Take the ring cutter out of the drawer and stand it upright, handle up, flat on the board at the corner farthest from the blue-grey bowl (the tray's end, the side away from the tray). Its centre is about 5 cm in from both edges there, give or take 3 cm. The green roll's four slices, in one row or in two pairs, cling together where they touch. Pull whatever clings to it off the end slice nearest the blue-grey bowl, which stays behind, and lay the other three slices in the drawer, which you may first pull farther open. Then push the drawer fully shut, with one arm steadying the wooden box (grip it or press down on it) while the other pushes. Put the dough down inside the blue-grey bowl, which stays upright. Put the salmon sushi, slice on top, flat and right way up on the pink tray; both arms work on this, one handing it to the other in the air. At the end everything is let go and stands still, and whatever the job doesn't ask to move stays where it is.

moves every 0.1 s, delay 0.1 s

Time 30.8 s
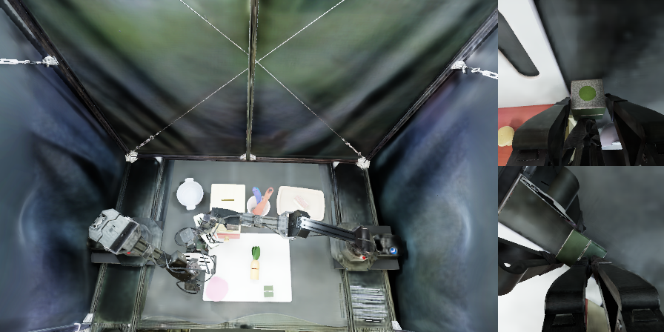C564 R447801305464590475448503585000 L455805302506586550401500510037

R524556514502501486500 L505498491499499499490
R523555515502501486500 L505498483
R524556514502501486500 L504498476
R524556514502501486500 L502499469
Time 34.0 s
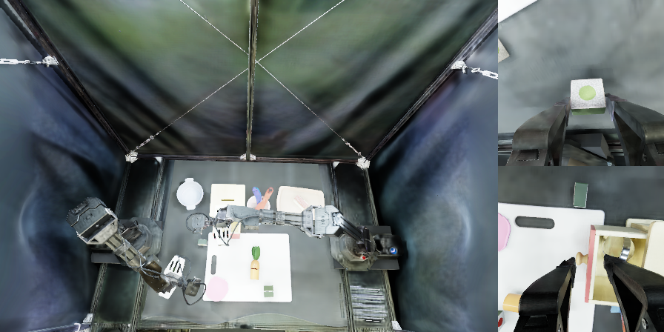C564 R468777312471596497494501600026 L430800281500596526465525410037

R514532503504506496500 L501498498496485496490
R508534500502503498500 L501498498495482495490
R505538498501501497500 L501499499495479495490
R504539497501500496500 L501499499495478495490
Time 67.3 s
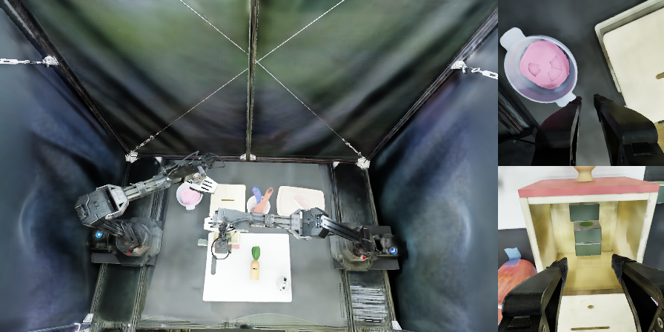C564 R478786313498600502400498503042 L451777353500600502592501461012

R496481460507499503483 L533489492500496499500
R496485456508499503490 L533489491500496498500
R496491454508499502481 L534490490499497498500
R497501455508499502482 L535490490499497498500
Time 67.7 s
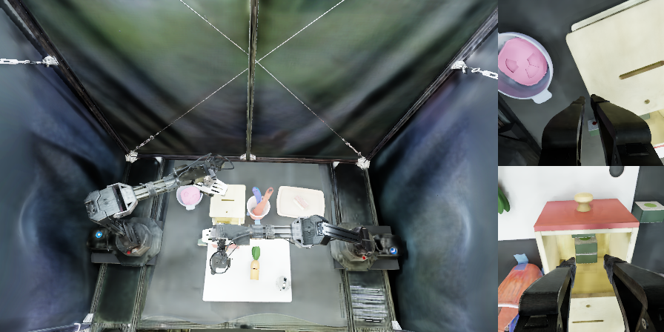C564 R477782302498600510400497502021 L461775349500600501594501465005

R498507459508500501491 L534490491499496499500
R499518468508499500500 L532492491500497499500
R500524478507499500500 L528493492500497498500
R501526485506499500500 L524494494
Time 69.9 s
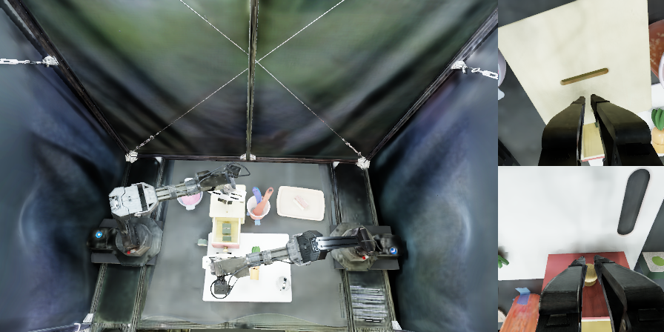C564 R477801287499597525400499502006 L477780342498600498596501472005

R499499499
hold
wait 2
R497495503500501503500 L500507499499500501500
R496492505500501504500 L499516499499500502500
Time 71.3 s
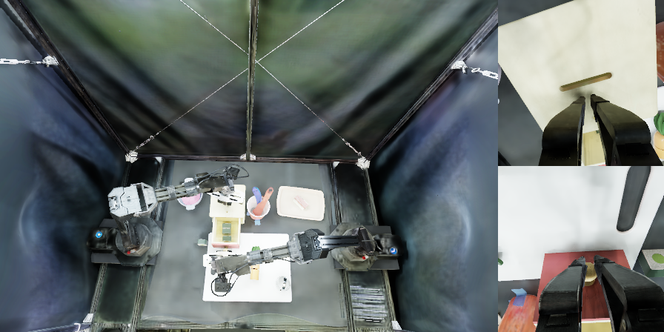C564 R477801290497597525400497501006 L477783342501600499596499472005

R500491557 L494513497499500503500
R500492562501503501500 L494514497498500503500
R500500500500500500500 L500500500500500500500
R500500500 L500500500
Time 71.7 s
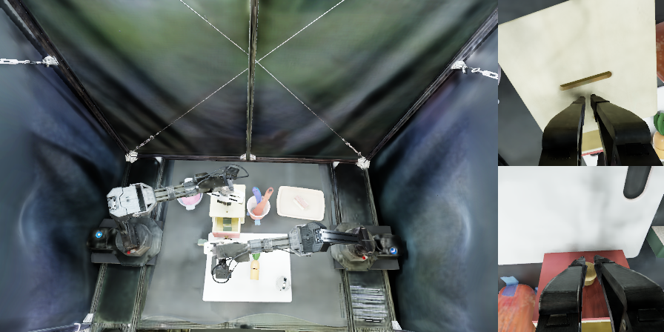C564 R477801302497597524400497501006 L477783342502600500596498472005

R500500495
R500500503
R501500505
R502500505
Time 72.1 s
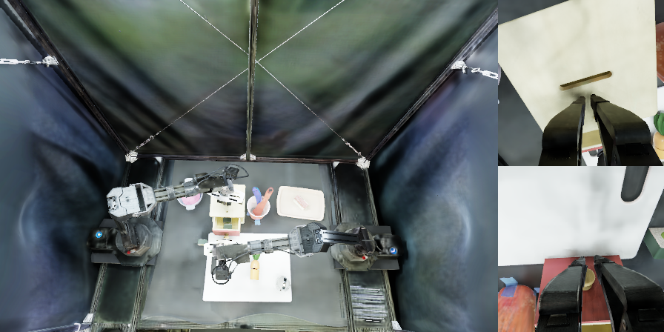C564 R476801300496597524400496500006 L477783342502600500596498472005

R501500504
R501499502
hold
R500498499
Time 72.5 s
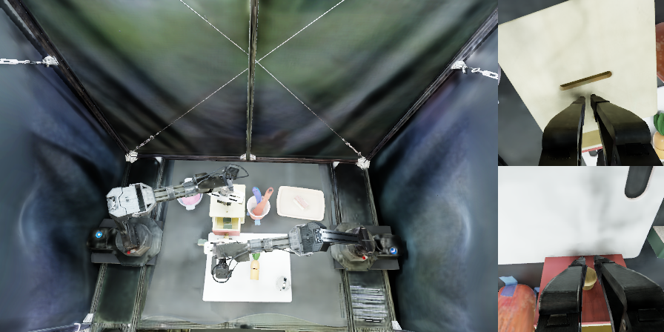C564 R477802301497597524400497500006 L477783342502600500596498472005

R499497499
R499497499
R497496502501502501500 L498504499
R495495505501503502500 L496507498
R497492509 L495508498
R499491512 L495510498499500502500
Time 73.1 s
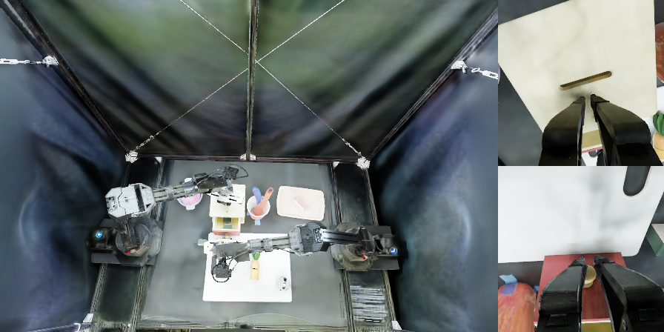C564 R477801302497597525400497500006 L477783342503600500596497472005

R500492516 L495510498499500503500
R501494519 L496509498499500503500
R501497527 L496509498499500503500
R501498535 L496509498499500503500
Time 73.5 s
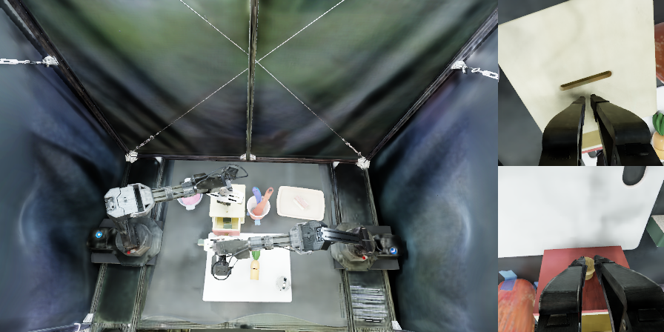C564 R477800304496597524400496501006 L477783342504600501596496472005

R501498543 L496509498499500503500
R501500546501503500500 L496509498498500503500
R502502545501503499500 L497508498498500503500
R501503537 L497508498
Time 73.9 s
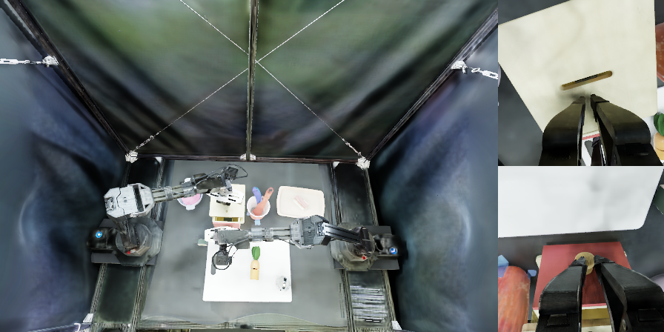C564 R477798315496597524400495501006 L476783342504600501596497472005

R499503525 L497509497498500503500
R497502518501500501500 L497509497
R497505514 L497509497498500503500
R498506515 L497508497
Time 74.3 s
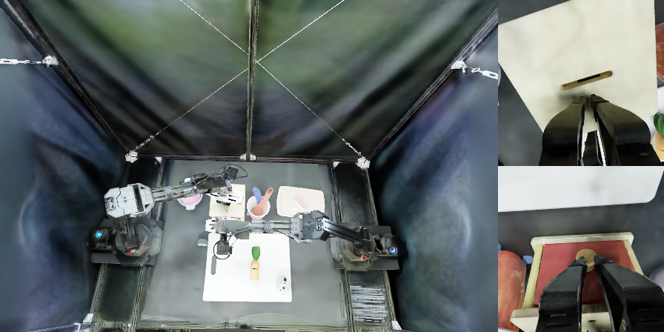C564 R477798322496597524400495502006 L476783342504600501596497472005

R499507515 L497508498
R501509517500502499500 L497508498
R502509516 L497508498
R503509516501503498500 L497508497
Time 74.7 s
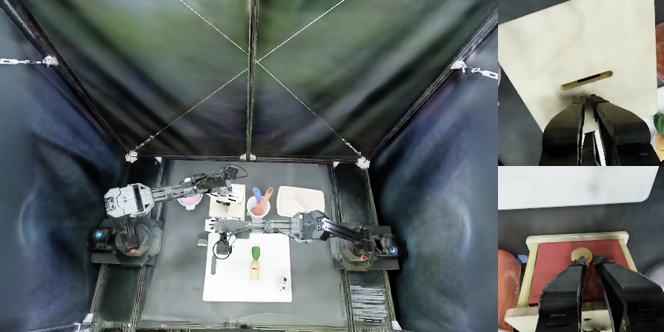C564 R476797322494597524400494500006 L476783342504600501596497472005

R504508508501503498500 L497508498
R506508500501503498500 L497508498
R505506494501502498500 L497508498
R504505490 L497508498
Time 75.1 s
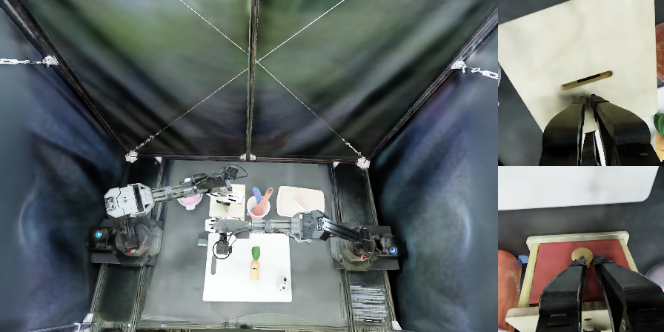C564 R476797322494597524400494500006 L476783342504600501596497472005

R502505481 L497508498
R500505473 L497508498
R505496466 L501504499499500502500
R510486463 L504499501
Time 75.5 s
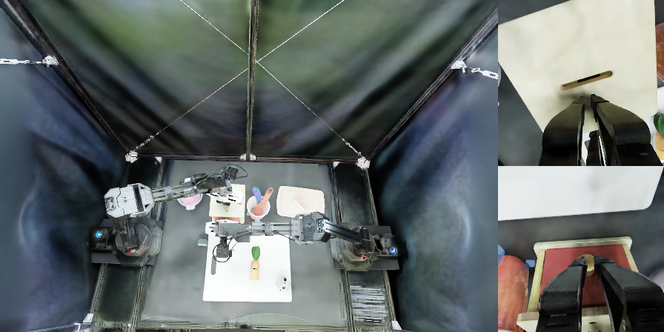C564 R477798318496597525400495503006 L476784342504600501596497472005

R514480466 L506496501499500501500
R519477467500500500540 L506491501
R524481468500500499540 L506486501
R528484468500500498532 L506482502
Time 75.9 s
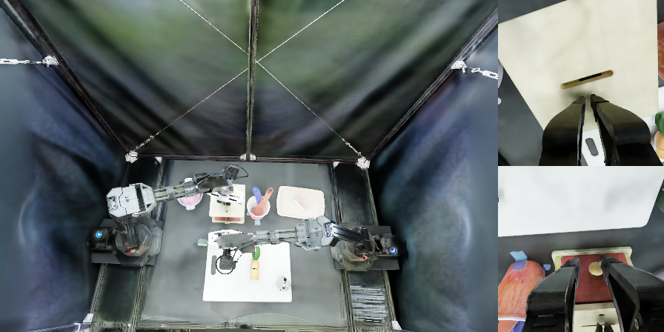C564 R482792307497597525400496502028 L476783342501600500596499472005

R519490477500500499513 L495477497500500499523
R509496487 L485473494500500499523
R503501495 L482473493500500499513
R502502498 L483477493500500499524
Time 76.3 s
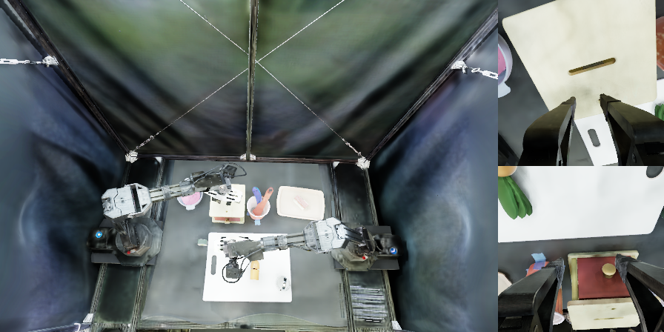C564 R488788301497597525400497502050 L473777341500600499596500472026

R501501498 L486482494500500499523
R501501497 L488485495500500499514
L491487496
L492489496
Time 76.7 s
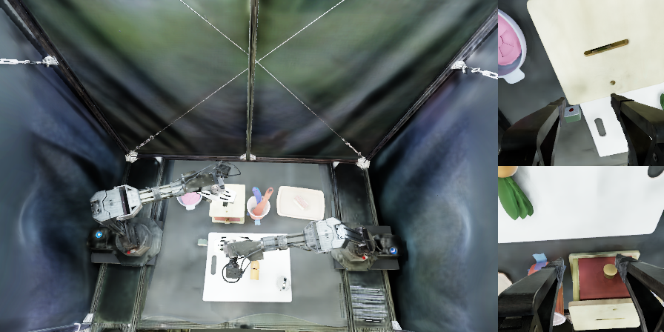C564 R488788301498597525400497502050 L467772339499600499596500472049

L494490497
L495490497
L495491497
L495491498
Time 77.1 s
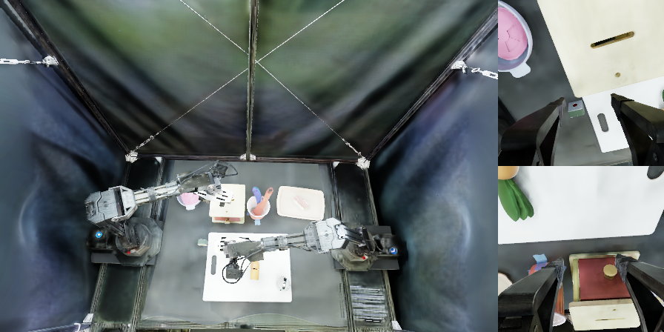C564 R488788300498597525400497502050 L465769338499600499596500472049

L497493498
L499495499
L500497499
L501497500
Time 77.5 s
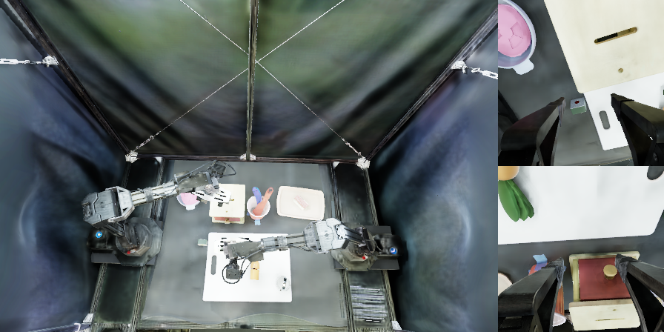C564 R488788300498597525400497502050 L463768337500600499596500472049

L501497500
L501497500
L501497500
L501498500
L501499501
hold
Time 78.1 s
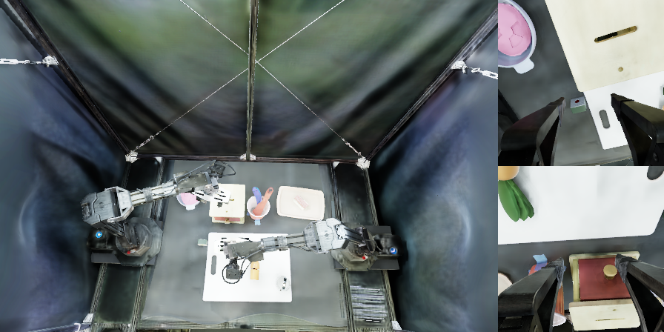C564 R488788300498597525400497502050 L463767337500600499596500472049

hold
hold
L502499501
hold
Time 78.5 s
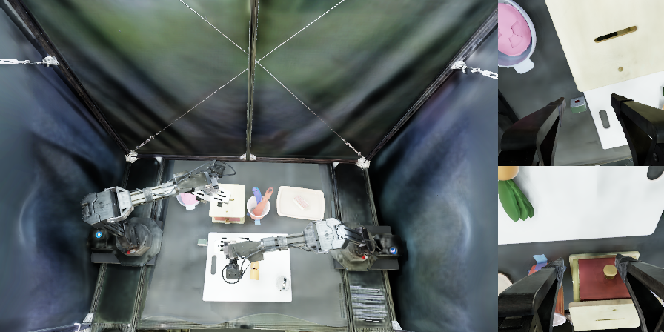C564 R488788300498597525400497502050 L463767337500600499596500472049

hold
hold
hold
hold
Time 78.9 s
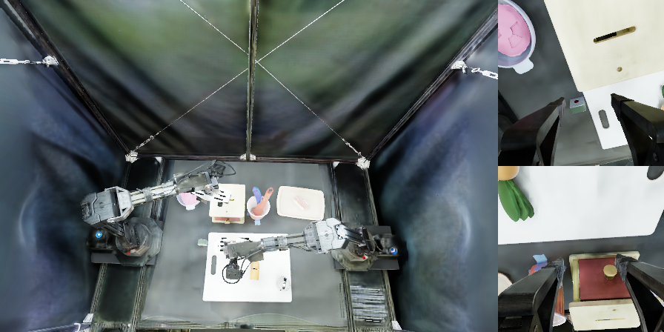C564 R488788300498597525400497502050 L463767337500600499596499472049

hold
hold
hold
hold
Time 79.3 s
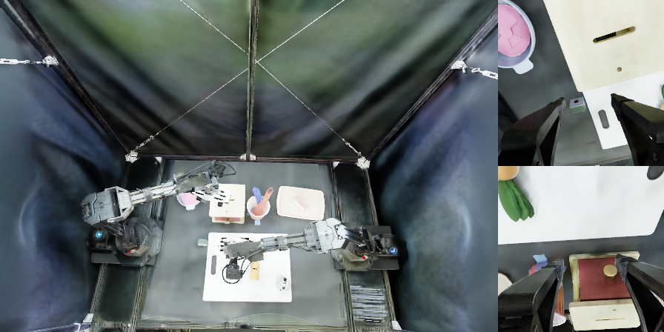C564 R488788300498597525400497502050 L464767337500600499596499472049

done
